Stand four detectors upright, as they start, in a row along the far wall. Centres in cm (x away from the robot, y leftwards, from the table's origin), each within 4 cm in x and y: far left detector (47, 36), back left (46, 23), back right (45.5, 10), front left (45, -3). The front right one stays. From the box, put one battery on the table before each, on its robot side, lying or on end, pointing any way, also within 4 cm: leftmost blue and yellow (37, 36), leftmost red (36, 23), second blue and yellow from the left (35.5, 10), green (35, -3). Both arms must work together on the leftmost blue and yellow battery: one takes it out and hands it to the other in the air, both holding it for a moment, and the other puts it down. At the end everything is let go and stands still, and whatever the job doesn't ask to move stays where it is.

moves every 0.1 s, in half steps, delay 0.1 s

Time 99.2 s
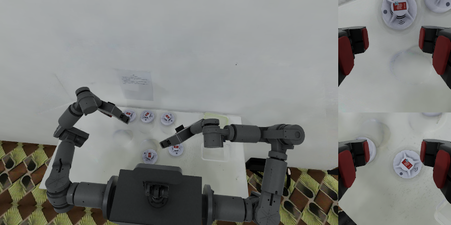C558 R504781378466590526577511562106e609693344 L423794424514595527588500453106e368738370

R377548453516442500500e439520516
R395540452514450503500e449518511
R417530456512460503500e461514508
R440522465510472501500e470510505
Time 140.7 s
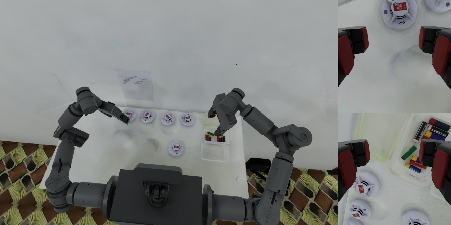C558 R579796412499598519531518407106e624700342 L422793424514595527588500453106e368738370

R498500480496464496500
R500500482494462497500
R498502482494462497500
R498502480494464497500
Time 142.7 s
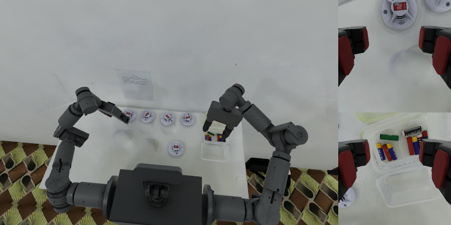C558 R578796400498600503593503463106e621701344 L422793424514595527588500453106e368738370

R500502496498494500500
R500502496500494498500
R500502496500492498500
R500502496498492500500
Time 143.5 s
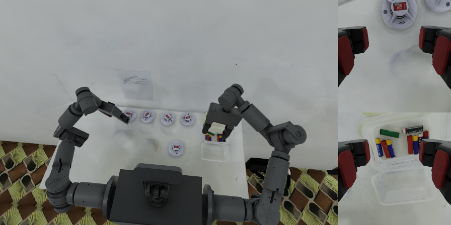C558 R577798398499600502596501473106e620702344 L422793424514595527588500453106e368738370

R500502498498494500500
R500502498
hold
hold
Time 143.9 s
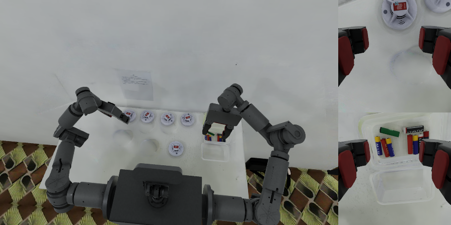C558 R578798398499600501597501476106e619702345 L422793424514595527588500453106e368738370

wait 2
R488498499501494506500
R478496498501492510500
R474494498501492512500
R472494499503492514500
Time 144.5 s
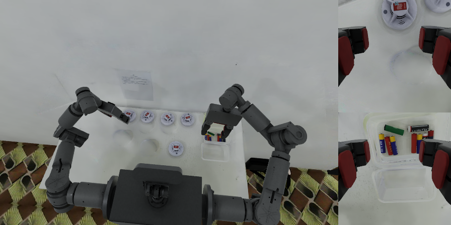C558 R575798397495600501598505480106e621702344 L422793424514595527588500453106e368738370

R480496500503494510500
R480496500501494510500
R476494500501492512500
R472494499501490512500
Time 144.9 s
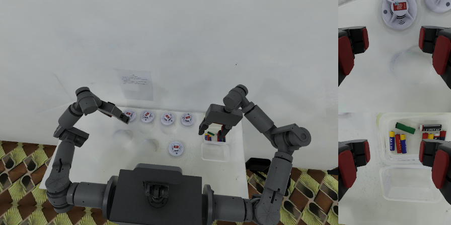C558 R570796397487599502598513485106e624704343 L422793424514595527588500453106e368738370

R472494499501490512500
R474494500501492512500
R476494500501492512500
R474496498501492512500
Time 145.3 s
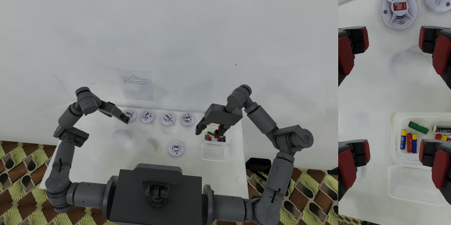C558 R564795397478598501597522492106e627705342 L422793424514595527588500453106e368738370

R472496499501492512500
R472496499501492514500
R476496500501492512500
R484510500501494508500
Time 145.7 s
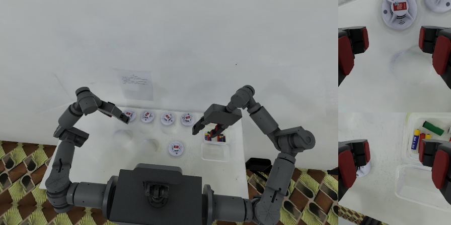C558 R559794397469595501595531498106e629708342 L422793424514595527588500453106e368738370

R490522499
R492528499500498504500
R492526501
R496528500
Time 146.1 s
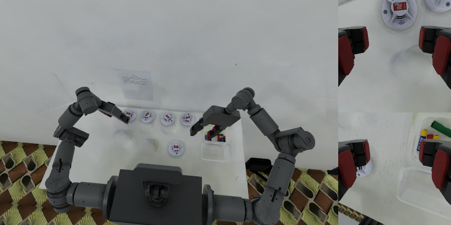C558 R556798397466594500594534501106e631711342 L422793424514595527588500453106e368738370

R498528500
R500528500
R500518504500506500500
R499510508500512500500
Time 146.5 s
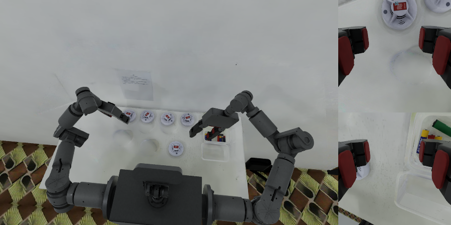C558 R555804397465594500594535500106e632713341 L422793424514595527588500453106e368738370

R498504516500524500500
R496502522500534500500
R499488514500520500500
R500476504
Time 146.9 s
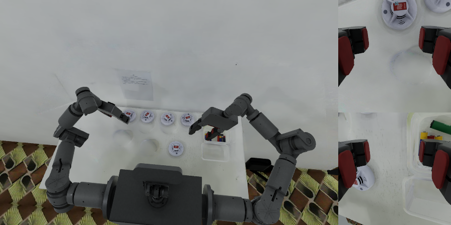C558 R555804400466594506592535484106e634713340 L422793424514595527588500453106e368738370

R502472500
R502470500
R502470500
R500472500
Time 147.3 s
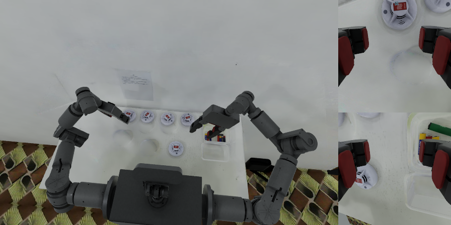C558 R556799400466594507592535483106e633711340 L422793424514595527588500453106e368738370

R500476500
R512486499499502494500
R524496498499502488500
R528498497499502486500
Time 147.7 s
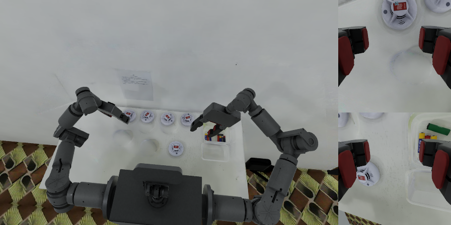C558 R557795400468595506593532483106e632708340 L422793424514595527588500453106e368738370

R528498497497502488500
R528498497497502488500
R528500497497502488500
R526502498497502488500
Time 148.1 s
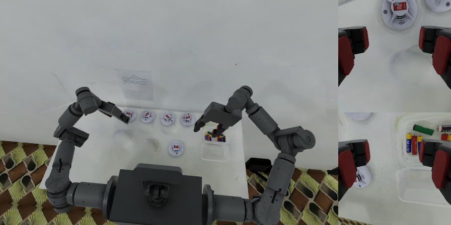C558 R563794400477597505595523481106e628705342 L422793424514595527588500453106e368738370

R526504498497502488500
R524504498499500490500
R520502498499500490500
R518502498499502492500
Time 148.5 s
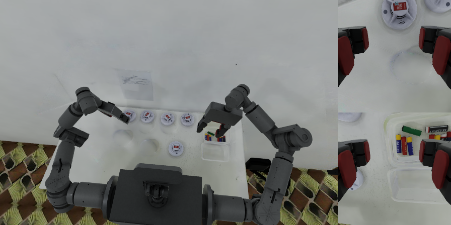C558 R568795399485599504597516479106e625704343 L422793424514595527588500453106e368738370

R514502499497502494500
R514502499497500494500
R512504499499500494500
R510504499499500494500
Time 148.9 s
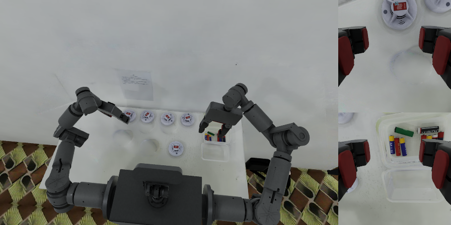C558 R571796399489599503597511478106e622703344 L422793424514595527588500453106e368738370

R512504499
R510504499500502496500
R508502499
R508502499500500496500
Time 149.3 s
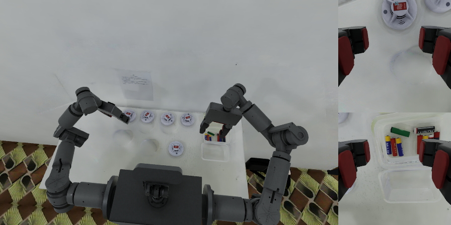C558 R573797399492600502597508478106e621703344 L422793424514595527588500453106e368738370

R508502499
R506502499498500496500
R506502499
R504502500
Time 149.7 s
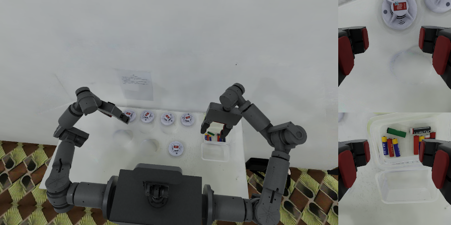C558 R574797399495600502597505477106e620703344 L422793424514595527588500453106e368738370

R504502500500500498500
R506502499
R506502497
R504502500500500498500
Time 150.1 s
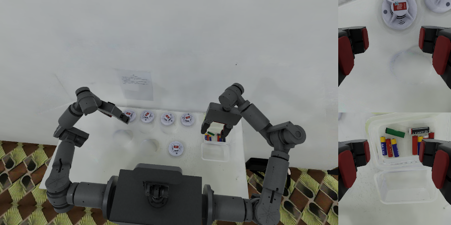C558 R575797399496600501597504478106e620703345 L422793424514595527588500453106e368738370

R504502500
R506502499500502496500
R504502500
R504502500
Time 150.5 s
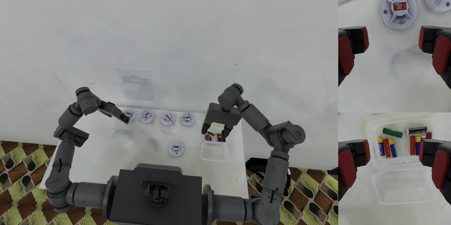C558 R576798398498600501597502477106e619702345 L422793424514595527588500453106e368738370

R506502499500500498500
hold
hold
hold
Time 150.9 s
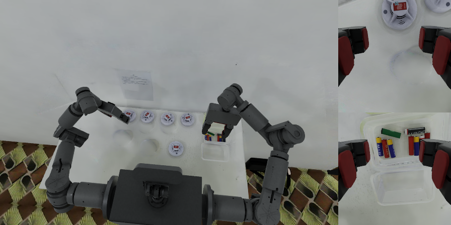C558 R577798398499600501597501477106e619703345 L422793424514595527588500453106e368738370

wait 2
R488498499500496504500
R476498498501494508500
R470498499501492510500
R472498501501494512500
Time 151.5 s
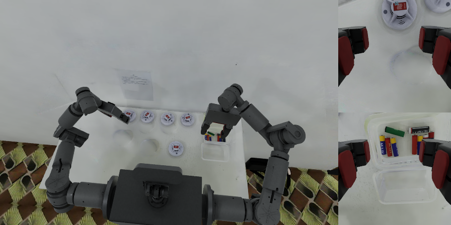C558 R574798398496600501598504480106e620703345 L422793424514595527588500453106e368738370

R480498500501496508500
R480500500501496508500
R476498500503494510500
R472498499503492510500
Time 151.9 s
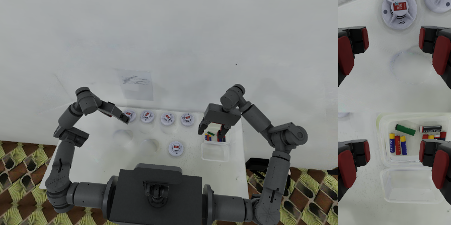C558 R569798398489599502598511484106e622704344 L422793424514595527588500453106e368738370

R472498499501492510500
R472498499501492510500
R478500500501496508500
R480506500501496508500
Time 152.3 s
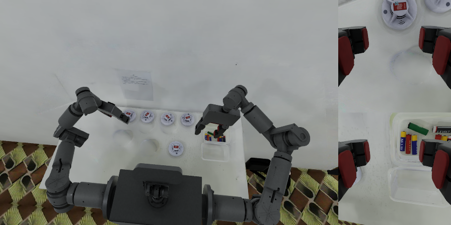C558 R564797398482598502598518489106e624705344 L422793424514595527588500453106e368738370

R476510500501494510500
R474512498501494510500
R474514498501494510500
R484510500503496506500
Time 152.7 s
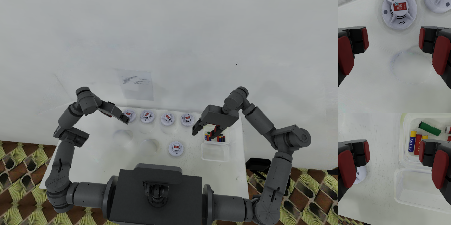C558 R559799398476597502597524493106e626708343 L422793424514595527588500453106e368738370

R494516501
R498524500
R500528500
R500522500
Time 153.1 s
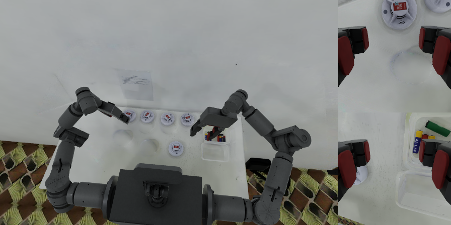C558 R557803398474596503596527495106e628710343 L422793424514595527588500453106e368738370

R500514500
R502512500
R512508497
R520502496
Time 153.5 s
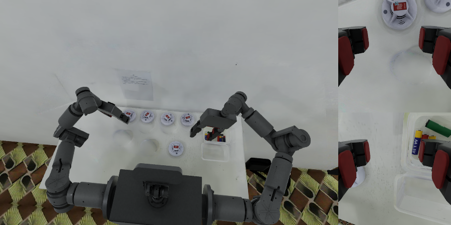C558 R557806398473596503596527495106e629712343 L422793424514595527588500453106e368738370

R526500496
R527500493
R520488496
R512476499498502498500
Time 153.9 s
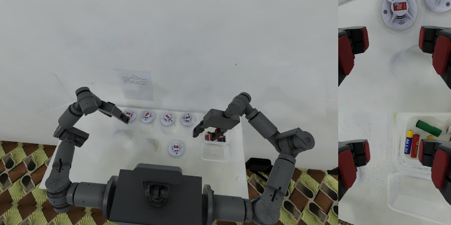C558 R562805397473596503596527494106e632712341 L422793424514595527588500453106e368738370

R508472499498502496500
R506472499500502496500
R508472499500502496500
R508472501
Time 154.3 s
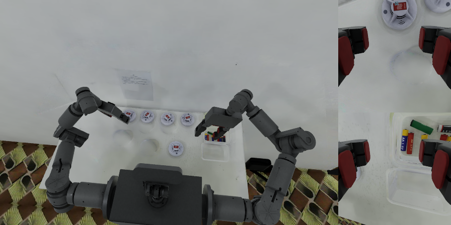C558 R564800397476597502597524493106e631709341 L422793424514595527588500453106e368738370

R506478501500502496500
R514490501499504492500
R520498500499506490500
R522500500499508490500
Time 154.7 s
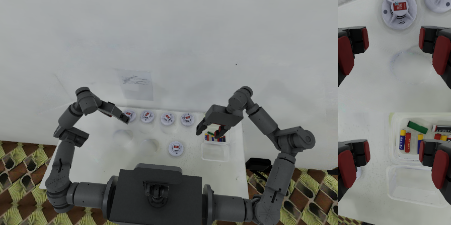C558 R566797397480598502597521490106e628706342 L422793424514595527588500453106e368738370

R522500500499506490500
R520500500499506492500
R516498500499506492500
R514498501497504492500
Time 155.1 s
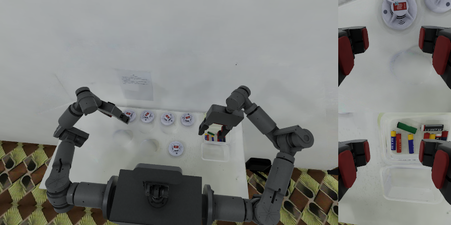C558 R571797397486599502598514485106e627705342 L422793424514595527588500453106e368738370

R512502501497502494500
R512504501499504494500
R512502501499504494500
R510500501
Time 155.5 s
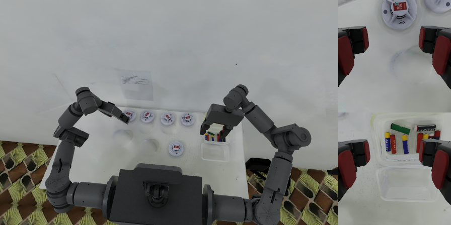C558 R573797397491600502598509482106e624704343 L422793424514595527588500453106e368738370

R508502499500502496500
R508502499
R508502501500502496500
R508502501
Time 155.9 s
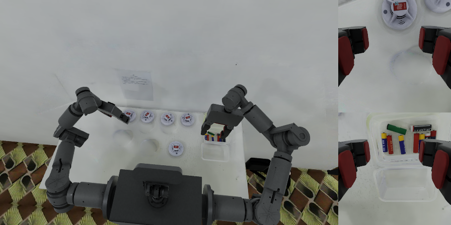C558 R575797397493600501598507481106e623703343 L422793424514595527588500453106e368738370

R506502499500502498500
R506500499500502498500
R506500501500502496500
R504502502
